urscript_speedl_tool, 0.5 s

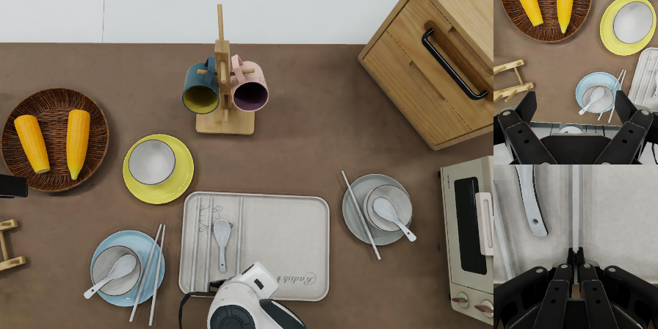R -5 882 -164, 0 100 0, 100 0 -4, 6. L -379 537 36, 0 100 0, 100 0 6, 88. Camera 904, 2 99 15, 100 -2 0

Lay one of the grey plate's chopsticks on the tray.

speedl(in_tool([0.000, 0.001, -0.003, 0.01, 0.00, 0.00]), a=5) # right
rq_move(194) # right
speedl(in_tool([0.000, 0.000, 0.000, 0.00, 0.00, 0.00]), a=5) # left
rq_move(0) # left
